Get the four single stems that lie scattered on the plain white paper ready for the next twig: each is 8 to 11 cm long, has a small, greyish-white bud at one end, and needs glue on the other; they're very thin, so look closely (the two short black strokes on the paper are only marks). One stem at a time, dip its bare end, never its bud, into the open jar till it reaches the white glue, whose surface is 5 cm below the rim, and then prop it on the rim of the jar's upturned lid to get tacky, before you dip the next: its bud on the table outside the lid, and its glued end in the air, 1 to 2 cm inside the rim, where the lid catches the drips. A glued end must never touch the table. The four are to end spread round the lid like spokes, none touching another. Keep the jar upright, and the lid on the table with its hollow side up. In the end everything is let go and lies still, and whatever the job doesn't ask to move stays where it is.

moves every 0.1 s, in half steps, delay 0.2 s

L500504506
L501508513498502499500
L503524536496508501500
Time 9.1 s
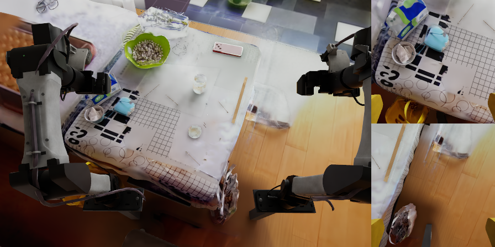C560 R604635356500589547600500499094 L427635356501589546600498501094

L505536559494512500500
L510548571494516500486
L515554570491520502486
L516552564493522502493
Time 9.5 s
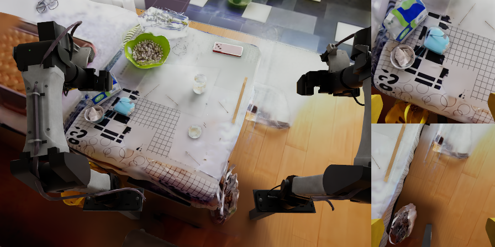C560 R604635356500589547600500499094 L426640362502590543600498499091

L520554563494522500489
L522554564496522501489
L525558562494522498494
L520540541496518499500
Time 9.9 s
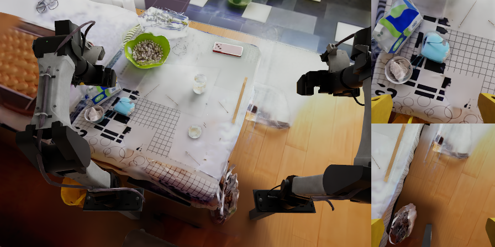C560 R604635356500589547600500499094 L427649374505592538600499491073

L525540540498518499489
L531542547501522498489
L535556557499524498494
L527548538496520499500
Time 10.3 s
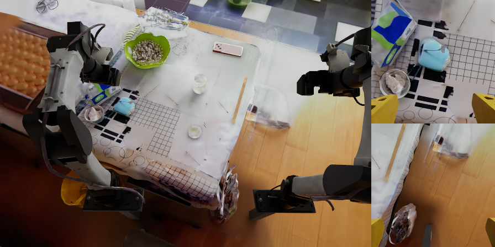C560 R604635356500589547600500499094 L429656382507593536599500483063

L529544539501520498489
L536542545504522499489
L542558552501526498495
L535552532496520499500
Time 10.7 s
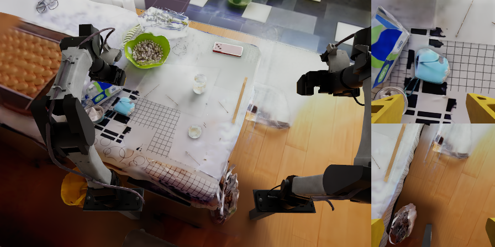C560 R604635356500589547600500499094 L432664389509593535597500475052

L534550534499520498489
L539546541504522499489
L547560548502526499494
L540550529499522498500
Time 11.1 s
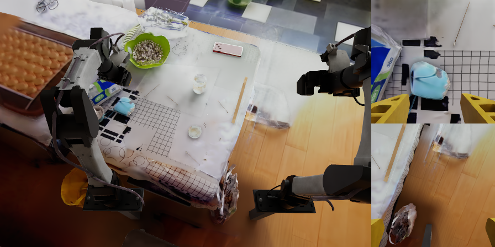C560 R604635356500589547600500499094 L437673397511593534594501466039

L540548529501522498489
L544542538509524498489
L555556543509528498494
L559568534502530499500
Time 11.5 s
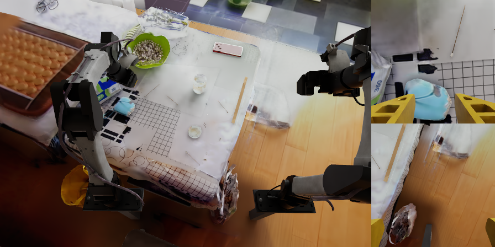C560 R604635356500589547600500499094 L441681402513593534591502458031

L555568527501528498500
L548556523502524499500
L540542519504522499500
L532528511502516499500
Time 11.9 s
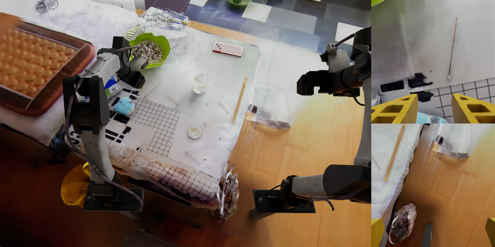C560 R604635356500589547600500499094 L449691409517592535585505447028

L528528505501514498500
L526528505499512498500
L526530505499512498500
L526530505499512498500
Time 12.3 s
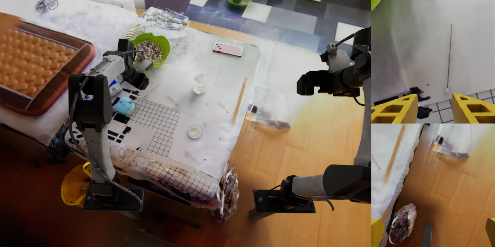C560 R604635356500589547600500499094 L451694411518592536582506443028

L525524507501512496500
L523522506501510496500
L522522504499510496500
L521524499497508497500
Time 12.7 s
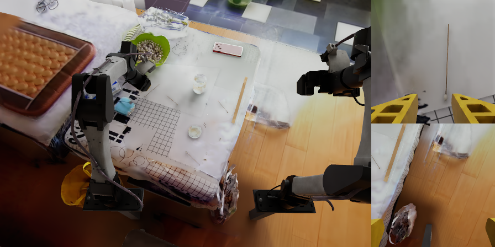C560 R604635356500589547600500499094 L453697412519592535580506441028

L519520499499508498500
L518512501499508496500
L516508502501506496500
L514508502499506496500
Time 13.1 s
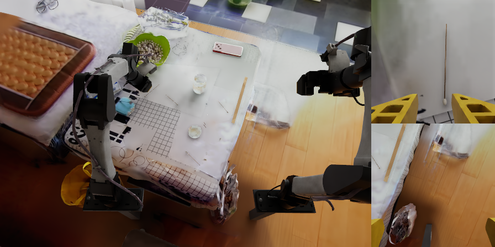C560 R604635356500589547600500499094 L453700412519592534580506440028

L515508500499506496500
L515508500499506496500
L512506501
L510504503
L505500503
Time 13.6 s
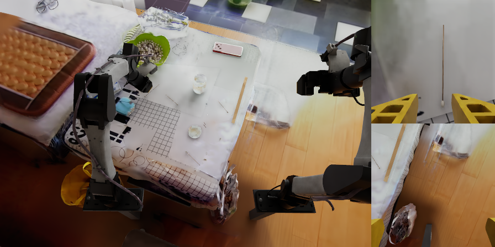C560 R604635356500589547600500499094 L454700412521592533579505438028

L501498502
L501496504
L499496502
L499496502
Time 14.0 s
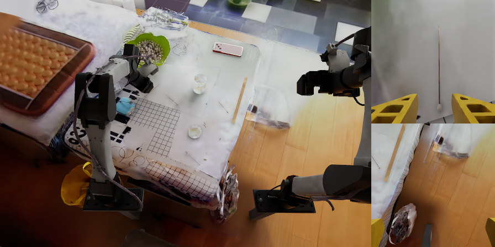C560 R604635356500589547600500499094 L455701412522592533578504437028

L499496502
L499496502
L499496502
L499496502
L499496502
hold
L499496502
hold
hold
L499496502
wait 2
L503502503
L505510503501500498500
L508526502497502497500
L507546498493502496500
L506562491486500496500
L504568486484500498500
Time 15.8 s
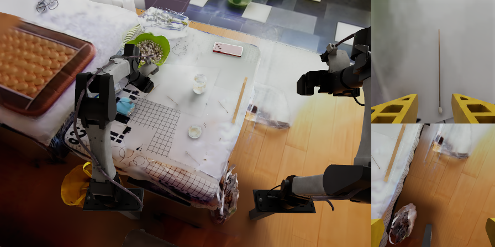C560 R604635356500589547600500499094 L456703412523592533578503437028

L502566484484500498500
L502562484486500498500
L502550486488500499500
L500554484486500498500
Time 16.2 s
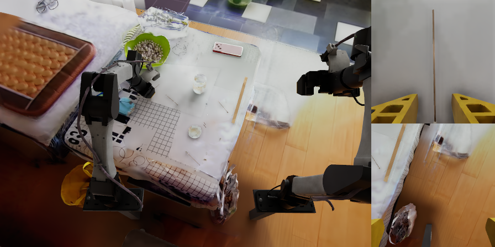C560 R604635356500589547600500499094 L456711411523594527577499437028

L501554482486500498500
L500552477485500500500
L498552475485500500500
L498552475485500500500
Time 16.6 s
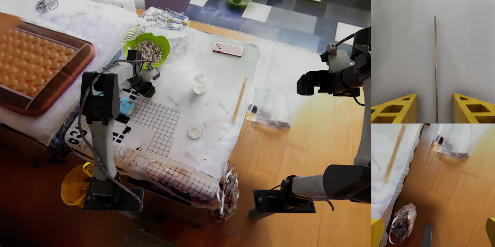C560 R604635356500589547600500499094 L457711412524593527577499436028

L498552475485500500500
L498552475485500500500
L498552475485500500472
L498552475485500500472
L499554473485500500491
L499552473485500500500
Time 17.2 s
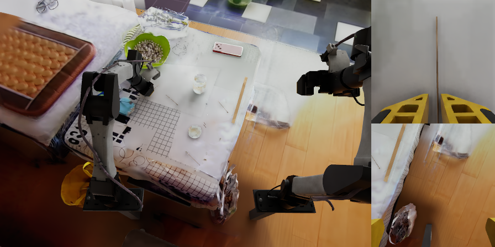C560 R604635356500589547600500499094 L457711412523593528577499437005

L497552472485500500500
L497552472485500500500
L498512483494500498500
L500472494504500499500
L500434500513500497500
L502396507521500497500
L504396509523502498500
L506410510520504501500
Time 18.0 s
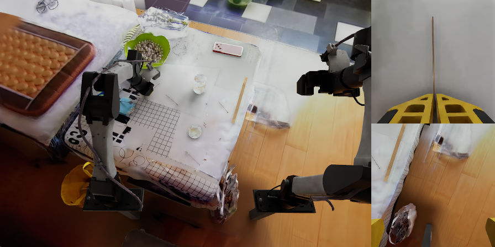C560 R604635356500589547600500499094 L457709413524593529577500436001

L512436509518510511500
L517452513518518519499
L523444521521524528499
L525434531526528536500
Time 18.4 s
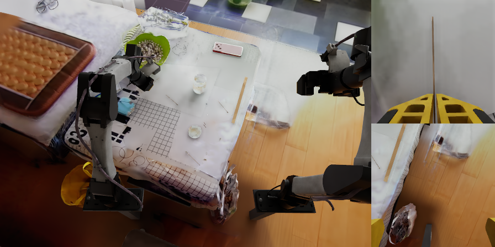C560 R604635356500589546600500499094 L458702414523591534575505434001

L524432535529530541499
L522438533528530545499
L522446526525530546499
L520448526525530548500
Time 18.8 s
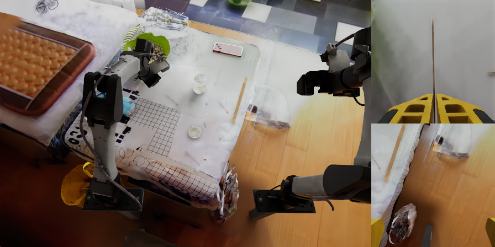C560 R604635356500589546600500499094 L466695418514590542559526424001

L521450524523530547500
L521452522520528549500
L523452521520526551500
L524450519520526551499
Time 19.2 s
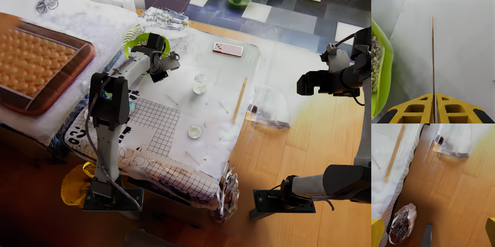C560 R604635356500589546600500499094 L472688421506587549541543419001

L526446517522526551499
L525442515522526551499
L526440511521524553499
L527438507521522553499
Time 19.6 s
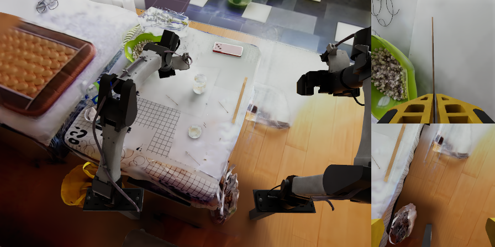C560 R604635356500589546600500499094 L480682424496582557516557420001

L530434504521522553499
L531432502519520555500
L530434497519518555499
L530436497519518555500
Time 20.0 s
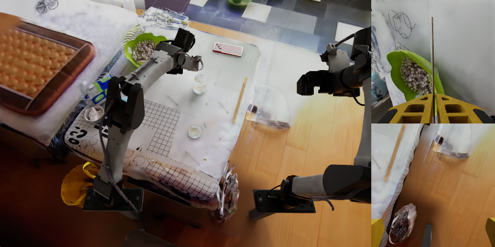C560 R604635356500589546600500499094 L490672424486573567486566426001

L531448492516516558499
L532454490516514558500
L533464486513514559499
L533468484513512561499
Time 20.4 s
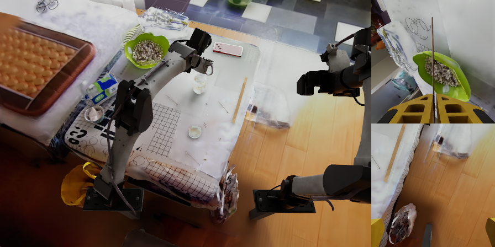C560 R604635356500589546600500499094 L498666423480564574463565434001

L534466482511510561500
L530466479511508559500
L514468487512504542499
L507476489509502537499
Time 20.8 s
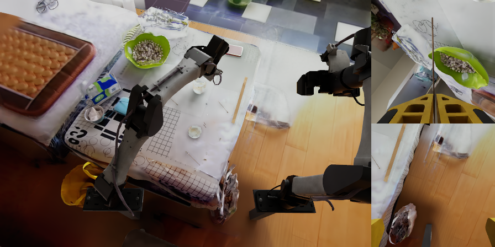C560 R604635356500589546600500499094 L509664420472554579439554442001

L506482493509500536499
L503488495508498531500
L504498493504498526499
L499498498504496518499
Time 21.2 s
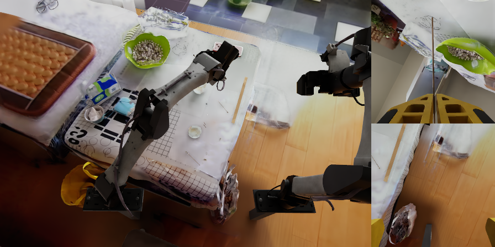C560 R604635356500589546600500499094 L513663417467547582428544446001

L492496500505496512499
L489496501505496512500
L490500499503496511499
L490506499501496511499
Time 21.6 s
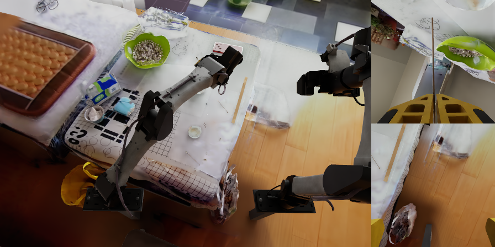C560 R604635356500589546600500499094 L515665417465544583424538447001

L492510500502496509499
L492510500502496509499
L490504499502496509499
L490502497502494507499
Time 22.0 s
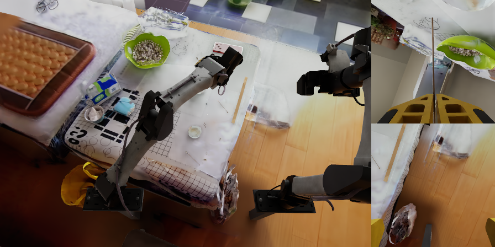C560 R604635356500589546600500499094 L515666417464544582423536447001

L490502499502494507499
L492498500503496505499
L492490500505496503499
L492484500505496503499
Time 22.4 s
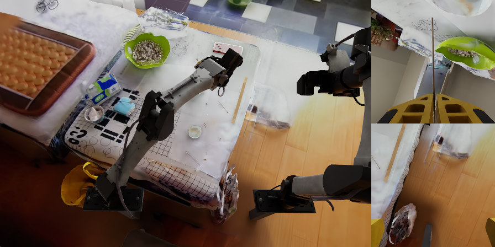C560 R604635356500589546600500499094 L515668417463545582422533447001

L494488498
L496490499
L498492499
L501494498
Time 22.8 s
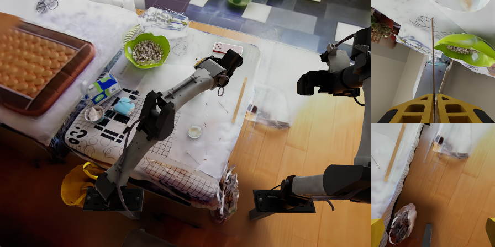C560 R604635356500589546600500499094 L514667417461542582423533446001

L501494498
L500496500
L500494500
L500496500
L500496500
L500496500
L500496500
L500496500
L500496500
L500496500
L500496500
L500496500
hold
L500496500
L500504500
L502514501498500501499
L504542501492502506499
L505570503489502510499
L505568503489502510499
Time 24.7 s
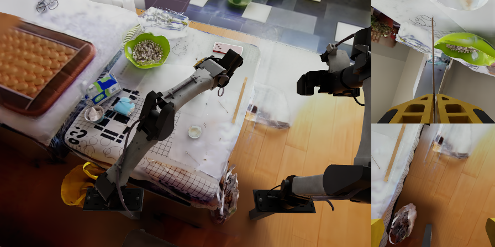C560 R604635356500589546600500499094 L514667417461542582423533446001

L505590503487502511499
L505600503484502512499
L503602503484502512500
L503594503486500513499
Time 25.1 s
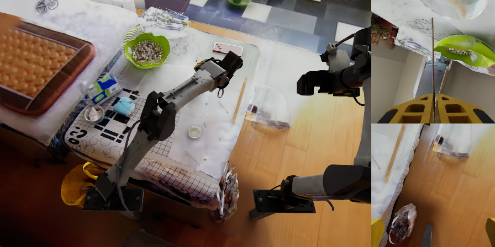C560 R604635356500589546600500499094 L515672417460543581422530445001

L502584501487500511499
L502574501489500510499
L502562501492500508499
L502556501492500506500
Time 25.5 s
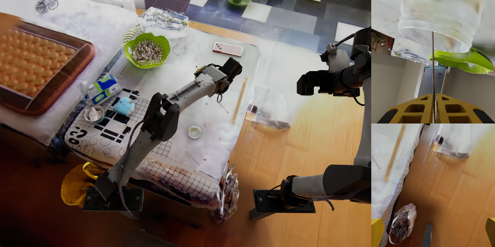C560 R604635356500589546600500499094 L515680417458545579420523444001

L500556500492500506500
L500552500494500507500
L500556500494500507500
L500560500492500506499
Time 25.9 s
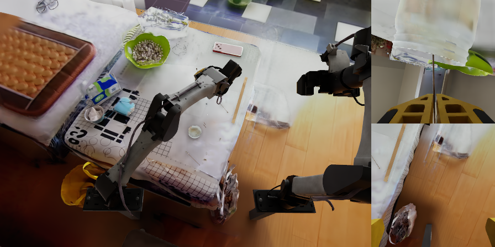C560 R604635356500589546600500499094 L515682417458546578420522444001

L500560500492500506500
L500558500492500506499
L500550500494500507499
L500544500495500505499
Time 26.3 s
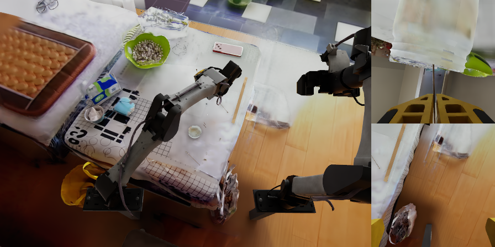C560 R604635356500589546600500499094 L515684417457546578420521444001

L500542500495500505499
L500542500495500505499
L500536500
L500532500
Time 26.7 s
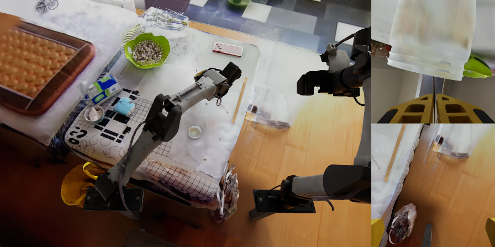C560 R604635356500589546600500499094 L515685417457546578420520444001

L498532499
L498530499
L498530499494502500500
L498530499494502500500
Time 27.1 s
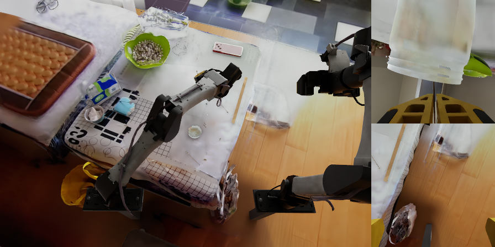C560 R604635356500589546600500499094 L515686417456545578420519443001

L499530498493502502499
L497528495491502502499
L497528495491502502499
L499526496493502502499
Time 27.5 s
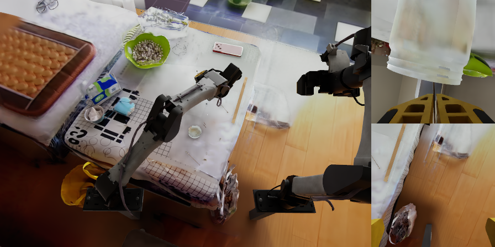C560 R604635356500589546600500499094 L515686417456544578420521444001

L499482496499502496499
L501438496505502489499
L500396494509504482499
L498354493514504477499
L499360496516502477499
L496368499519500482499
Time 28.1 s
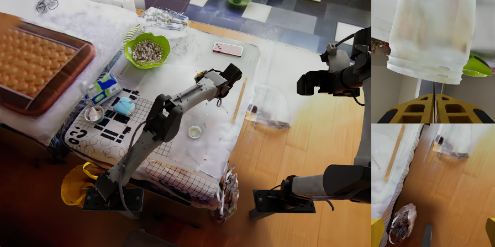C560 R604635356500589546600500499094 L515685417457545578420521444001

L492384500518498488499
L490396499517496490499
L490396499517496490499
L490396499517496490499
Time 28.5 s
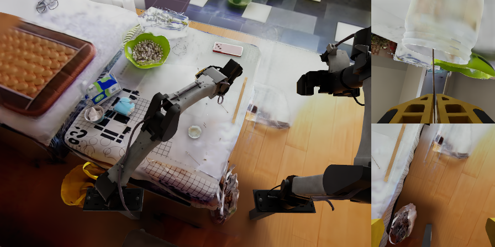C560 R604635356500589546600500499094 L516681416461547579420525446001

L492398500517496490499
L492408500516496488499
L492432500514496487499
L490466497506496479499
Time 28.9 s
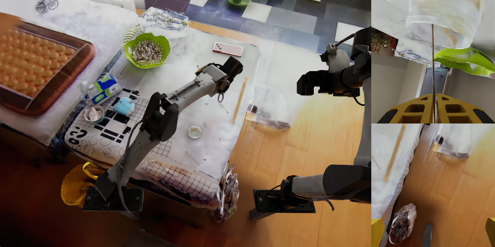C560 R604635356500589546600500499094 L516675416462546580421528446001

L491502496499496473500
L488532491491496463499
L489546487489496454499
L491546479488496445499
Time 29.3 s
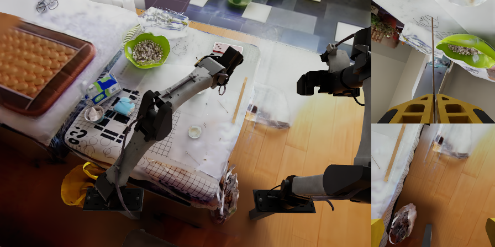C560 R604635356500589546600500499094 L515664415465545582425539447001

L493540473486496443499
L494540467485496440499
L495546465483494440499
L494558459478492441499
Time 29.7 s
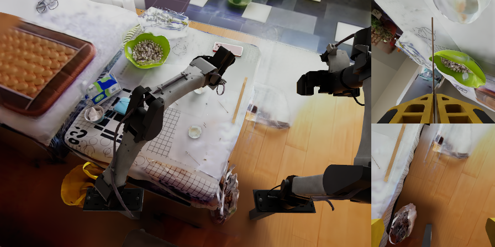C560 R604635356500589546600500499094 L511667412475554580438555444001

L493568455476492442500
L493574448474490443499
L492576444471490445499
L493576440469488444499
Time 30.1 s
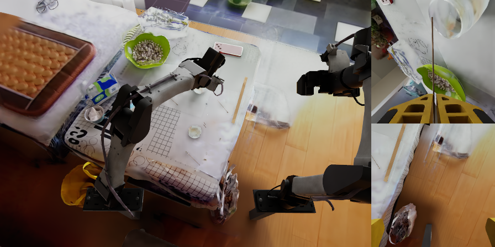C560 R604635356500589546600500499094 L508670406489564576458566438001

L492576436467488444499
L492576430465486445499
L491576425464486447499
L490574419462484447499
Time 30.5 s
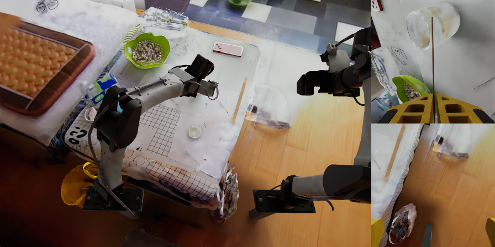C560 R604635356500589546600500499094 L504678396503574567482566427001

L490572414462484449499
L488570412460484448499
L489566410460484448499
L488564406458482449499
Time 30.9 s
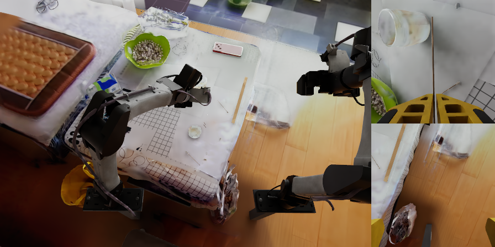C560 R604635356500589546600500499094 L501685385517580558504558419001

L489562402455484451499
L497552427464488464499
L495550424464488466499
L493552417462488465499
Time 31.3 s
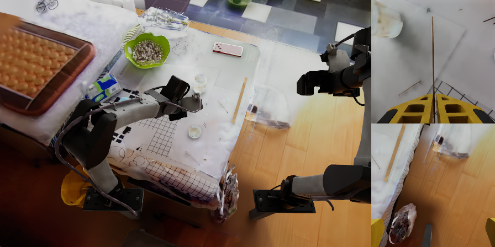C560 R604635356500589546600500499094 L497690374528582549521545413001

L490548427466490472499
L493548426464490472499
L493550426464490472500
L490550427465492474499
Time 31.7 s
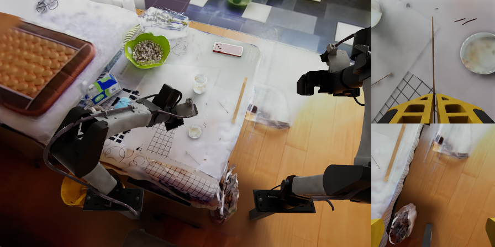C560 R604635356500589546600500499094 L496693365538582542533531411001

L492552436468494481499
L494552445469496486499
L492552450470496490499
L494546459475498491499
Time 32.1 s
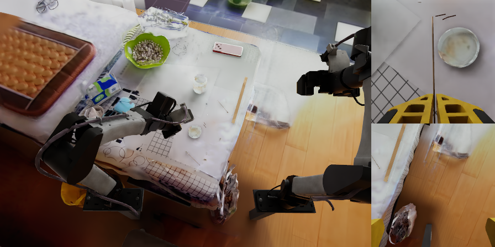C560 R604635356500589546600500499094 L494697357544582536540518410001

L497544466479498494499
L496546468480500499499
L496548470479500501499
L494552467479502501499
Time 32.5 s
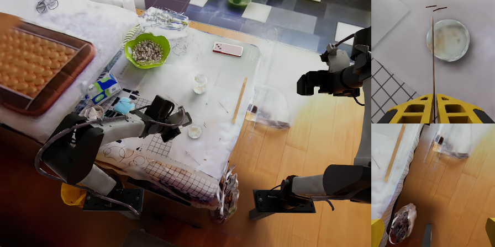C560 R604635356500589546600500499094 L493700354546583532542511410001

L494556467477502502499
L492558467477502502500
L492558469479502503499
L492552469479500503499
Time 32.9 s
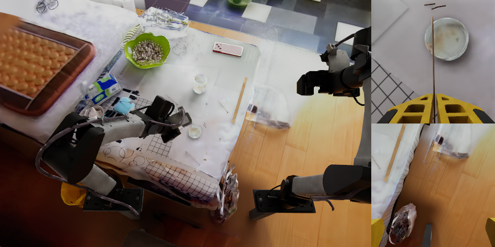C560 R604635356500589546600500499094 L493701354546583531542510410001

L491550471481500503499
L493546471481502501499
L493546471481502501499
L493546471481502501499
